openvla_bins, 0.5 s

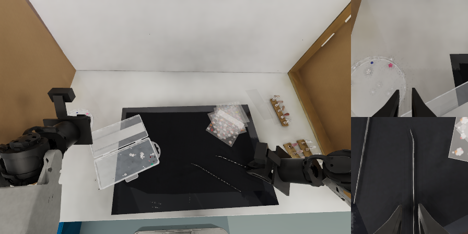R 224 152 488, -52 22 83, 39 -80 46, 19. L -261 11 481, -6 -29 95, 100 0 6, 14. Camera 508, 6 -47 -88

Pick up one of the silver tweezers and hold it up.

123 130 135 128 127 128 0 128 128 128 128 128 128 44
